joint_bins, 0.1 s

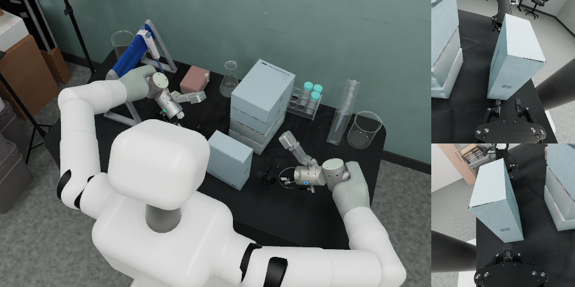R joints 57 57 -83 -84 57 13 57, 389 -104 105, -5 85 -53, 94 -14 -31, 0. L joints -77 39 114 -56 -71 -8 -78, 417 128 99, -28 -80 -53, -94 13 31, 31. Camera -250 -233 1255, 50 23 -83, 42 -91 0

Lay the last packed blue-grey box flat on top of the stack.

127 124 128 129 128 128 124 0 129 126 128 126 128 129 133 113
